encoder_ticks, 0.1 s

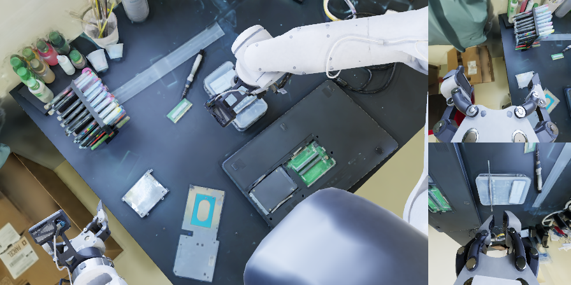R joints 20 -44 -31 -96 -20 -34 59, 442 -245 157, 9 -1 -100, 100 -2 10, 17. L joints 88 -85 -93 -126 79 -6 -65, 457 241 217, 80 -12 -59, -14 -99 1, 121. Camera 221 56 1264, 15 -14 -98, -67 -74 0
2278,1551,1690,956,1822,1662,2716,17,3054,1076,994,615,2944,1974,1310,121

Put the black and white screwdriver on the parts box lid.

2235,1491,1728,1081,1672,1553,2613,18,3054,1076,994,615,2944,1974,1310,121
